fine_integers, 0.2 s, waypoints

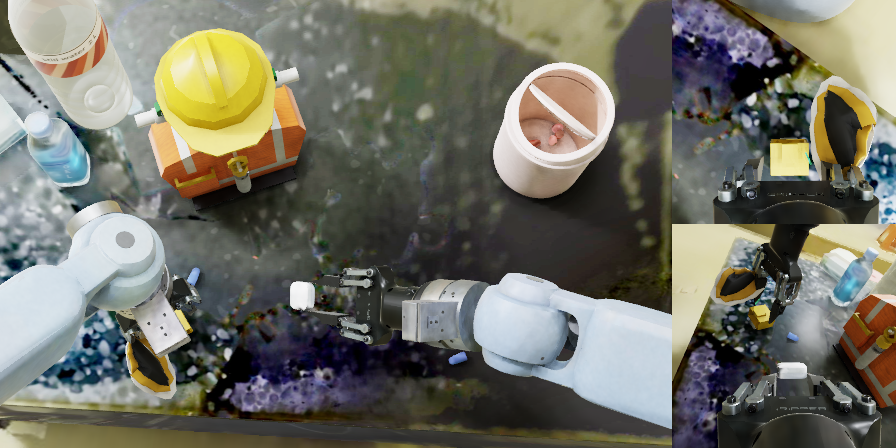R 423 -7 120, 38 66 -64, 92 -22 32, 34. L 444 186 42, -1 0 -100, -34 94 0, 58. Camera 160 19 1231, 30 -6 -95, -19 -98 0
42275,-731,11997,-19458,-17765,-11741,3435,44422,18637,4211,5425,-30867,-31,5795

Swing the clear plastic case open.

42270,-732,11985,-19439,-17774,-11746,0,44337,17591,6305,6296,-30674,507,4570
